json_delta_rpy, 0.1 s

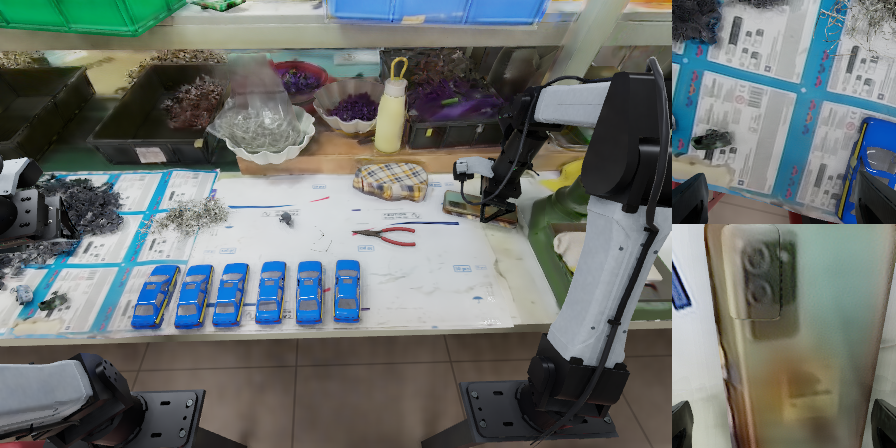R 403 -357 30, 0 9 -100, 95 -32 -3, 89. L 227 446 160, 33 8 -94, 26 -97 0, 73. Camera -79 0 549, 64 -2 -77, -3 -100 0

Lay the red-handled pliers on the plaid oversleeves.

{"right": {"position": {"x": -5.1, "y": 9.0, "z": 14.1}, "rotation": {"roll": 0.8, "pitch": -0.2, "yaw": 0.0}, "grip": 0.91}}
